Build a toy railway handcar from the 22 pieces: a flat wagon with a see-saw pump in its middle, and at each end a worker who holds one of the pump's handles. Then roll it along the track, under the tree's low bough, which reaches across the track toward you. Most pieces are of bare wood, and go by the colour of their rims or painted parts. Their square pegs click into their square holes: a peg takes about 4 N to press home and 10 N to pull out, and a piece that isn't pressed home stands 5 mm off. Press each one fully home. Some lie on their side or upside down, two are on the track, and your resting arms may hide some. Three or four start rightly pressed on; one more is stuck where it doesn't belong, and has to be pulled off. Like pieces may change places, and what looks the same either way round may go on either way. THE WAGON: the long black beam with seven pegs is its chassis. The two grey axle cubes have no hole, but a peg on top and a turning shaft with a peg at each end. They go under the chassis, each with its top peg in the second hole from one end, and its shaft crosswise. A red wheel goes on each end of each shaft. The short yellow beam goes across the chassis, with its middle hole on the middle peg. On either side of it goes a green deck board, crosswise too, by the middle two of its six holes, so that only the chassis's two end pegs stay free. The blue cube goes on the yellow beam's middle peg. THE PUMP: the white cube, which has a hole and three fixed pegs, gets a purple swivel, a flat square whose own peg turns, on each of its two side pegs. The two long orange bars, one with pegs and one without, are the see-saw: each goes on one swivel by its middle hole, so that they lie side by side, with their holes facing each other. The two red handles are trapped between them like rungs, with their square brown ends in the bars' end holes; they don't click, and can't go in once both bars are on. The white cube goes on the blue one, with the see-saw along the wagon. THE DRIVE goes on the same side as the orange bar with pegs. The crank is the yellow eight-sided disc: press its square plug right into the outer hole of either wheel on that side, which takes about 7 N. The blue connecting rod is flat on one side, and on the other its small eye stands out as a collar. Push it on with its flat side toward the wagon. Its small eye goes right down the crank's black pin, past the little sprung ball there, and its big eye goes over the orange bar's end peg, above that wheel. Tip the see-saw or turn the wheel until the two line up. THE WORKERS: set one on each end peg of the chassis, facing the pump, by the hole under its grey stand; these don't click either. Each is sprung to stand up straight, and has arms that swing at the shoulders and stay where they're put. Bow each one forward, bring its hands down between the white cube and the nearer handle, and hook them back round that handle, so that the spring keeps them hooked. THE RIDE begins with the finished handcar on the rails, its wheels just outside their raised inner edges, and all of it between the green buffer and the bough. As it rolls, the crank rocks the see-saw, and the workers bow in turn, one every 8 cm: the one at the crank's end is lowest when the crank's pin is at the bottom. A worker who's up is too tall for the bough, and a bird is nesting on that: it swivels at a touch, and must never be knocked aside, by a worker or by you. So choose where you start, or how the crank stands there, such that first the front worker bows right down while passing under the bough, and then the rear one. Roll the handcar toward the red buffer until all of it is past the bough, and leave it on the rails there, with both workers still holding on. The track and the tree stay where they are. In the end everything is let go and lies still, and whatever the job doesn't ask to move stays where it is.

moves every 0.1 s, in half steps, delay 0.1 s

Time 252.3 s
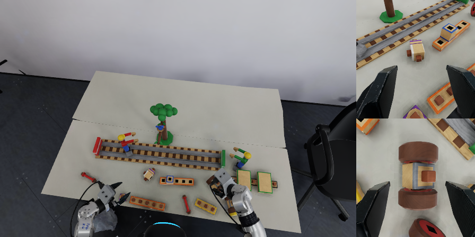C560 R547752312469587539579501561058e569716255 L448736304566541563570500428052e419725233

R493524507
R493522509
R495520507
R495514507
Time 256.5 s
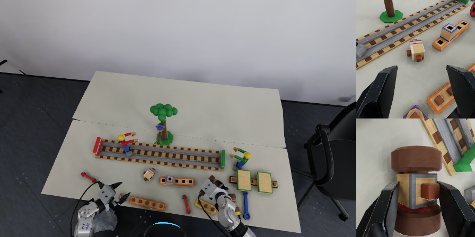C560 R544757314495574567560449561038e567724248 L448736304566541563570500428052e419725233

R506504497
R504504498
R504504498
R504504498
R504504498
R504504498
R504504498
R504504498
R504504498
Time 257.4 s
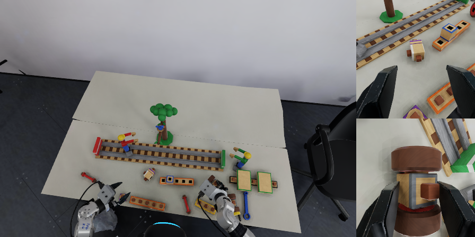C560 R544757314497573569558446560038e567724247 L448736304566541563570500428052e419725233

R504504498
R504504498
R502502498500502500519 L510502503497514506500
R502502500500500500519 L519506506495528513500
R502502500500500500517 L535512513494538517500
R494494505 L546520518491538515500
R494494503 L558526522491538515500
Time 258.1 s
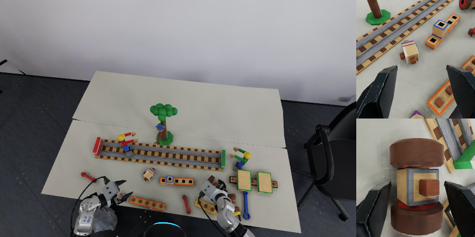C560 R545758314498574568559446560056e567724247 L452736306572546551556503418052e416722240

R496492502 L565530524490538517500
R496484498495498507500 L569534523490538517500
R497476492489498513500 L570538521488538519500
R495478494489500515500 L543536512489524513500
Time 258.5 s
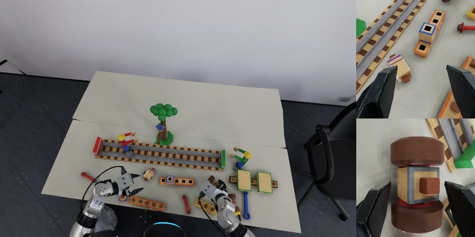C560 R546757313497576565560449562056e568723247 L467739312578555529531505405052e417720256

R495476492488498519500 L543536512489522515500
R497472490482498522500 L552534517491526515500
R499472494486498519500 L548522519495524513500
R497468494488500519500 L542534514491522513500
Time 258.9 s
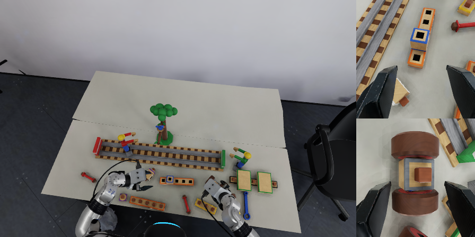C560 R546755311490581558564460566056e569720247 L475743314578561516518504402052e421720267

R501468492486500519500 L544532514493522513500
R503464492486500519500 L550526519497524512500
R500472496491498515500 L529520513497514510500
R496482500499498508500 L521518508499510508500
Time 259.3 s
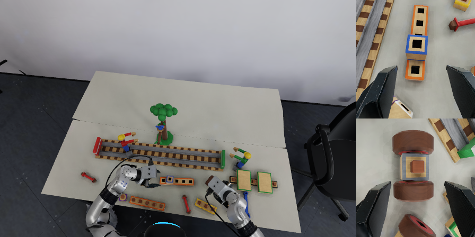C560 R548751309482585550568474569056e570716248 L483748316574567502503500400052e428721276

R494486505 L521512508500508504500
R494488505 L527508509502508504500
R494490505 L523506510502508502500
R494490505 L519504508502506502500
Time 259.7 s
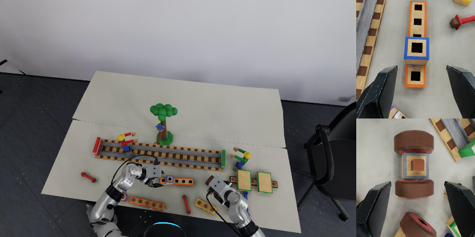C560 R547750309482585550568474569056e571716248 L486752316573569498499498400052e431722279

R494490503 L517502508504506502500
R494490505 L517500508504506502500
R494490505 L519500508504506502500
R496492502 L517498508504504502500
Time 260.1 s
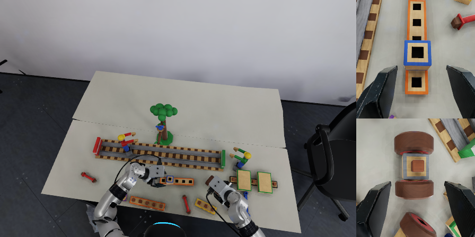C560 R547750309482585550568474569056e571716248 L488754317572569496496498400052e434722280

R494492503 L511494507
R494490505 L507490507
R494490505 L507488507
R494490505 L507488507
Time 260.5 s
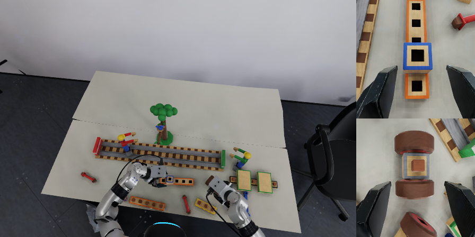C560 R547750309482585550568474569056e571716248 L489754317571570495496497400052e435722281

R496492502 L507488507
R496492504 L507488507
R496492504 L507488507
R494490505 L505492506
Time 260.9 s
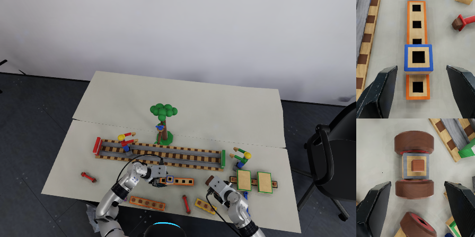C560 R547750309482585550568474569056e571716248 L490754317571570495495499400052e435722281

R494490505 L502496504
R494490505
R494492503
R494492503
R494490505
R494490505
R494492505
R494492503
R494492503
R488480505501486512496
R480470506500476522500
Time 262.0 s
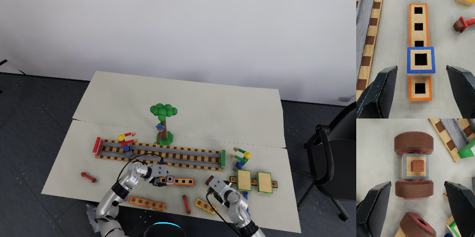C560 R547750309480585549567475570055e571715248 L490753317571570496495499400052e435722281

R467462511501468528500
R455462512503466530500
R443466516503464530500
R437478512501464530500
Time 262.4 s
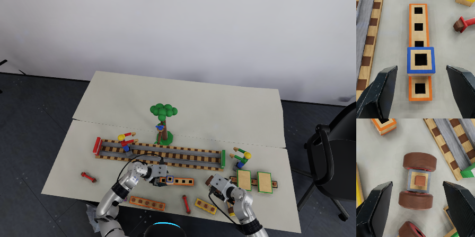C560 R542745311459580544556484581053e570714250 L490753317571570496495499400052e435722281

R429488513499462530500
R429496513499464530500
R429504515499464528500
R431510515499464528500
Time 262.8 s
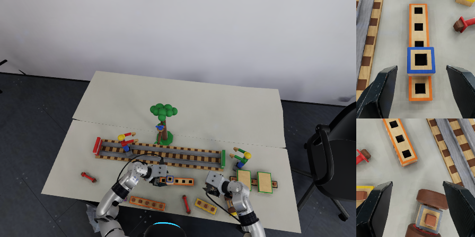C560 R531744313440572534542493590053e568717255 L490753318571570496495499400052e435722281

R429520515501464526500
R429526513501464526500
R431532513502468524500
R441530510502474522500
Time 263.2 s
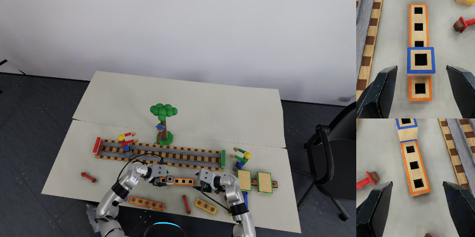C560 R519749316424562519524500597053e561723263 L490753318571570496495499400052e435722281

R451526509504478518500
R465514507503484512500
R468508505503486510500
R472506505503490508500
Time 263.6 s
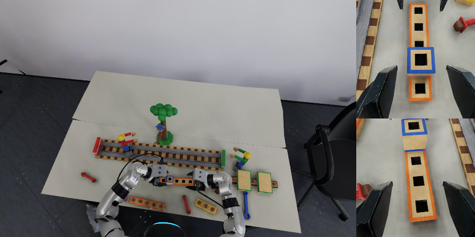C560 R512756317417555510513503599053e554728268 L490753318571570496495499400052e435722281

R470504505505490508500
R474500505505492506500
R476496504505492506500
R476494504505492506500
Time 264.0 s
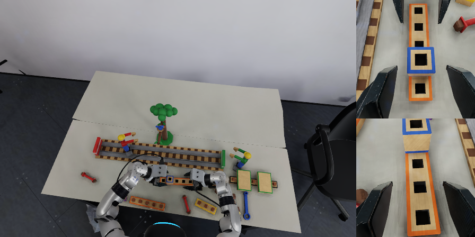C560 R509758317416554507511503599053e551729270 L490753318571570496495499400052e435722281

R476496504505492508500
R476496502505492508500
R480492502505494506500e495492511
R486488503504496504500e501490508
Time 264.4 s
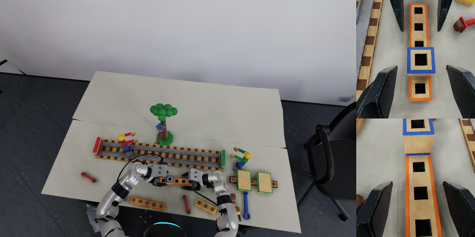C560 R507760317415552505508504600053e550729271 L490753318571570496495499400052e435722281

R486482503505496506500
R486482505505496508500
R489480507505498506500
R489482507505498506500
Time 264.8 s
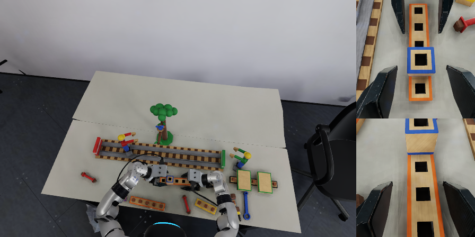C560 R507761317415553505508504600053e550728271 L490753318571570496495499400052e435722281

R486480505505498506500
R488482505505498506500
R488482505505498506500
R490482505505498506500
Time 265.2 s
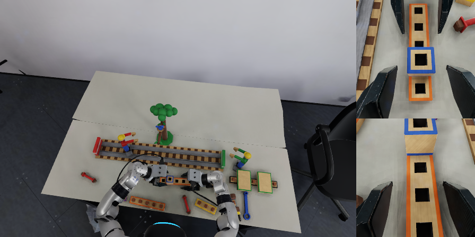C560 R506761317415553505507503600053e550728271 L490753318571570496495499400052e435722281

R490482505505498506500
R490482505505498506500
R490482505505498506500
R490482503503498506500
R492486505503498506500
R494490503
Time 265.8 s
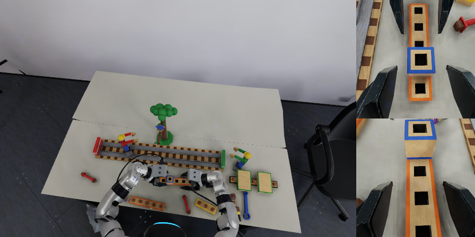C560 R506759317414551505507503600053e550728272 L490753318571570496495499400052e435722281

R496494502
R494492501
R494494501
R494494501
R494494501
R494492501
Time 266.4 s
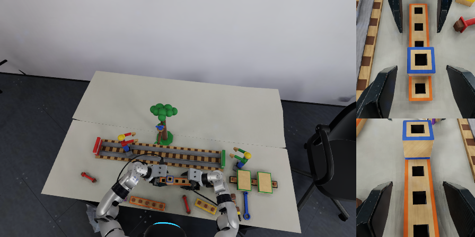C560 R506759318414551505508502600053e550728272 L490753318571570496495499400052e435722281

R494492501
R494494501
R494494501
R494496501
R480498502504498502500 L508512501
R470502503504496504500 L514520501
R466504503504496504500 L516526500
R472510503 L514524499
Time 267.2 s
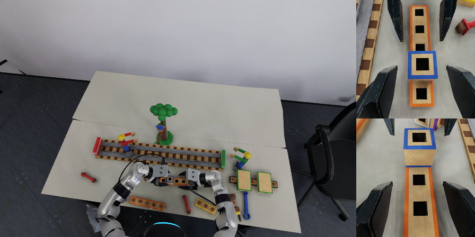C560 R502759318413549504506501600053e548729272 L492755318572569496495500400052e437723282

R480510502 L512522497
R480510502 L510520497
R482508504 L510520497
R482508502 L510520497
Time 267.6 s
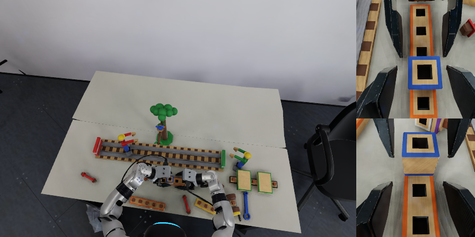C560 R499761318413549505506501600053e546729273 L495757318572569496495500400052e438724282

R484508502 L510518497
R486506501 L508516497
R490504501 L504512496
R494502501 L500508496
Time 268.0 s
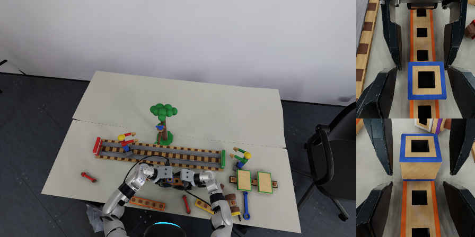C560 R497762318413549505506501600053e544730274 L496759318572569497495500400052e440725282

R496500500 L498506496
R496500500 L500506496
R496500500 L498506496
R496498500 L498506496
R494498499 L498504496
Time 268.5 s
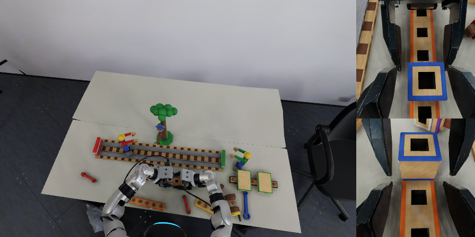C560 R497762318413549505506501600053e544730274 L496759318572569497495500400052e440725282

R494498499 L498504496
R496500498 L500504496
R498500500 L498506496
L498506496
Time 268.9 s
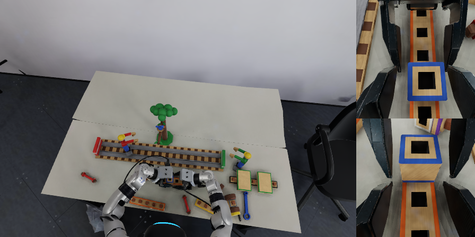C560 R497762318413549505506501600053e544730274 L496759318572569497495500400052e440725282

L498504496
L500504496
L500504496
R498502498 L500506496
R498506498 L497508494
R498504498502498500460 L497508494498500500460
R498504498500500500460 L499506494498500500460
R498502500500500500461 L500504496500500500461
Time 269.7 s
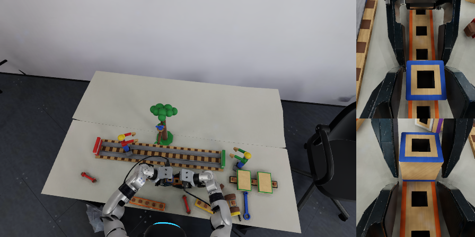C560 R497763318413549505505500600031e544730274 L496760318572569496495499400031e440725282

R500502498500500500470 L500504498500500502470
R500502498500500500470 L500504498500500502470
R498500498500500500470 L500504496500500502470
L500504496
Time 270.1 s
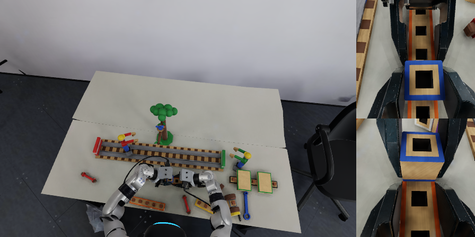C560 R497763318413549505505500600031e544730274 L496760318572569496496500400031e440725282

L500504498
L500504498
L500504498
L500504498
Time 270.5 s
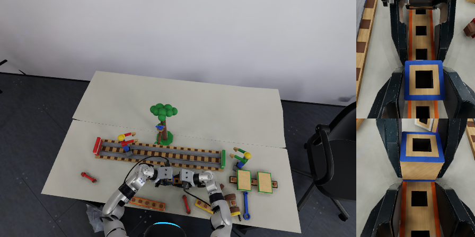C560 R497762318413549505506500600031e544730274 L496760318572570497496500400031e440725282

L500504498
L500504498
hold
L500504498
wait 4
R504510496496500496490 L504494502502502498490
R509520491493500493490 L508486503504502496490
R513530489491500491490 L511480505505504493490
R517538486489502489490 L515472509507504491490
R518544482487502487490 L517468510509504491490
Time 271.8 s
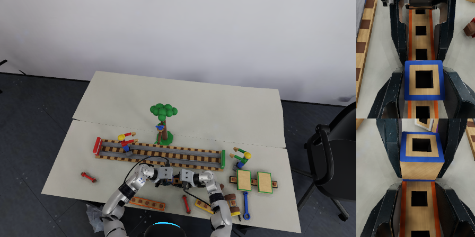C560 R497763318413549505505499600031e544730274 L496760318572570497495500400031e440725282

R520548480487502485490 L519464512509504489490
R520548480485502485490 L519464512509504489490
R522552478485504485490 L519460514511504489490
R524556476482504484490 L521456514511506487490
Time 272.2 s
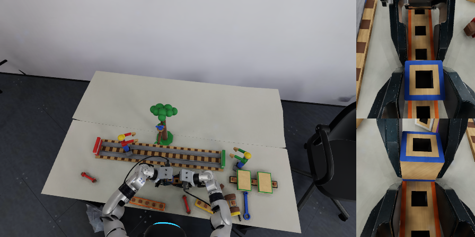C560 R497763319413550505505498600031e544730274 L496760318572570497495500400031e440725282

R524558476482504484490 L521456514513506487490
R527562471480504482490 L524452516513506487490
R529568471478504480490 L526448518515506487490
R529568469478504480490 L526448518515506485490
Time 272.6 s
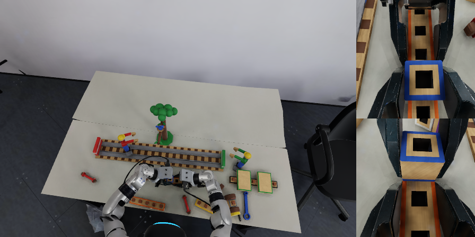C560 R497763319413550505504498600031e544730274 L496760318571570496495500400031e440725282

R529568469478504480490 L526448518515506485490
R529566469478506480490 L526448518515506485490
R529566469478506480490 L526448516515506485490
R529566469478506480490 L526448516515506487490
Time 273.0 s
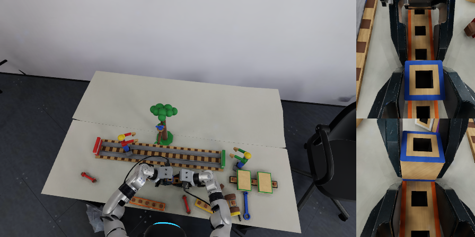C560 R497763319413550505504498600031e544729274 L496760318572570496496499400031e440725282

R529566469478506482490 L526448516515506487490
R529566469478504482490 L526448516515506487490
R529566469478504482490 L526448516515506485490
R529566469478506482490 L526448516515508485490
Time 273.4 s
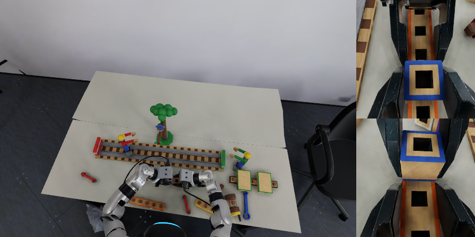C560 R497763319413550505504498600031e544729274 L496759318572570496495500400031e440725282

R529566469478506482490 L522464516513504489490
R527566467478504482490
R527566467478504482490 L491514495494498503490
R529566467478504482490 L491514495494498503490
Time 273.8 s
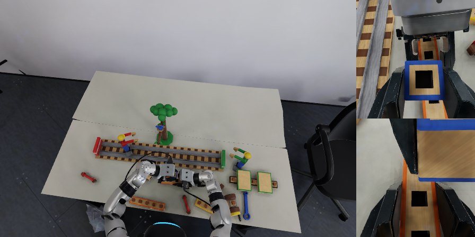C560 R497763319413550505505498600031e544729274 L501751321577564500491510401031e441724284

R529566467478504482490 L491514495494498503490
R527566467478504482490 L491514495494498503490
R527566467478504482490 L491514495492498503490
R529566467478504482490 L491514495492498503490
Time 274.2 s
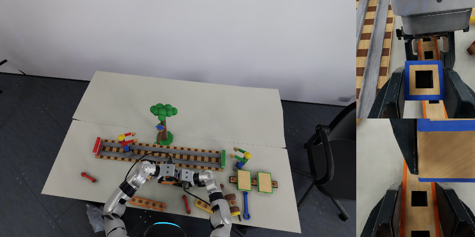C560 R497763319413550505505498600031e544729274 L501751321577564500491510401031e441724284

R529566467478504480490 L491514495492498503490
R527566467478506480490 L491514495494498503490
R527566467478506482490 L491514495494496503490
R527566467478504482490 L494510497494498503490
R527566467478504482490 L494508497
R529566467478504482490 L494508497
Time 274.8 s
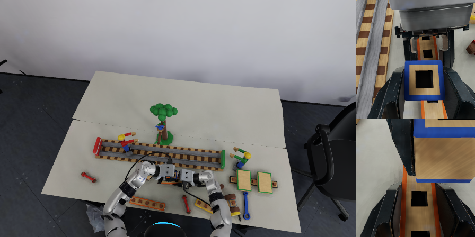C560 R497763319414550505505498600031e544729274 L500752320577564499492509401031e441724283

R527566467478504482490 L494508499
R527566467478504482490 L494508499
R529566467478504482490 L494508499
R529566467478504482490 L496508498
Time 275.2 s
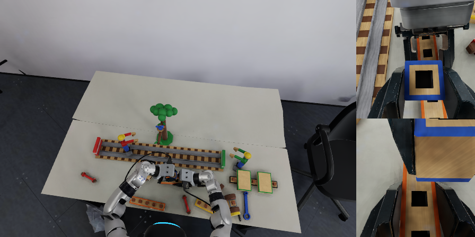C560 R497763319414550505505498600031e544729274 L500752320577564499492509401031e441724283

R527566467478504482490 L496508498
R529566467478504482490 L496506496
R529566467478504482490 L496506496
R527566467478504482490 L496506496
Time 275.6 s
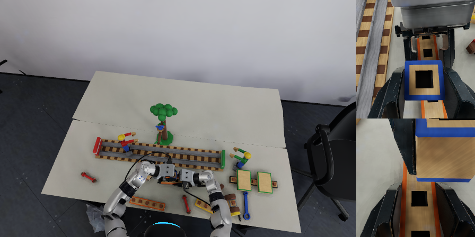C560 R497763319413550505505497600031e544729274 L500752320577564499492509401031e441724283

R500500500500500500490 L500500500500500500490
hold
R502506498
R504510496
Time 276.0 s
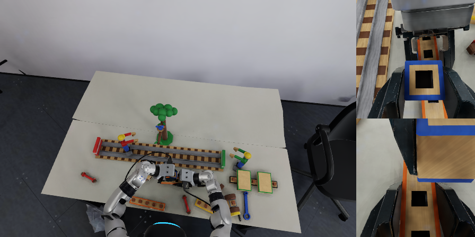C560 R497763319413550505505498600031e544729274 L501752321577564500492509401031e441724284

R504512496 L498504498
R504510496496502496518 L498504498
R504508496496502496518
R504508496496500498516
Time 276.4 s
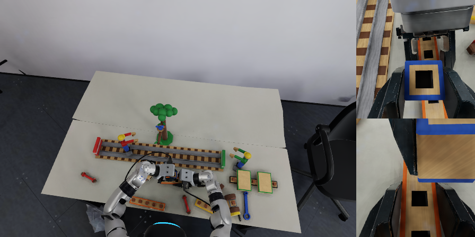C560 R497764318414551504505500600045e543730274 L501752321577564500492509401031e441724284

R506502501
R506502501
R506502503
R522494502
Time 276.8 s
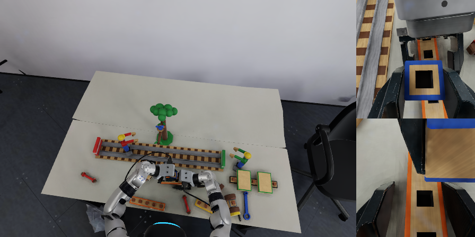C560 R497764318414551503503500600048e544730274 L500752321577564499492509401031e441724283

R540484502
R552474501
R553466503
R532476503
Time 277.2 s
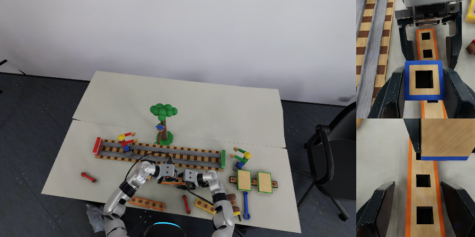C560 R503761318415552503504500600048e547729273 L500752320577564499492509401031e441724283

R518486504
R506494503
R507496505
R509496505
